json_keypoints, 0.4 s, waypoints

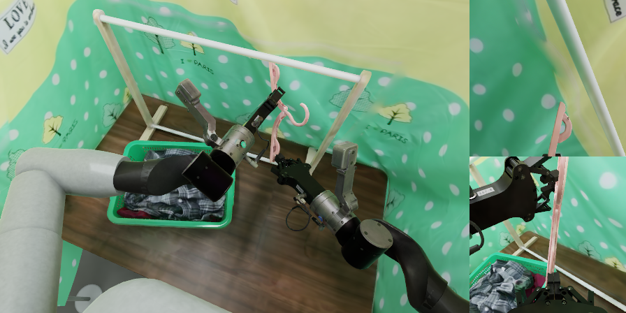R 448 -31 279, 64 74 -21, 67 -67 -33, 0. L 550 21 369, 96 -25 -11, -2 -44 90, 10. Camera 126 -18 844, 46 14 -88, 30 -96 0
{"right": {"points": [371.5, -120.2, 303.7, 441.5, -24.6, 281.9, 454.8, -38.0, 275.3]}, "left": {"points": [434.6, 50.6, 382.1, 549.8, 13.9, 383.0, 550.3, 27.2, 356.0]}}

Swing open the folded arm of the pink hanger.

{"right": {"points": [376.8, -110.4, 279.3, 453.0, -18.5, 263.8, 466.0, -32.4, 257.7]}, "left": {"points": [419.3, 28.0, 382.2, 536.2, -0.7, 379.6, 536.0, 7.0, 361.2]}}
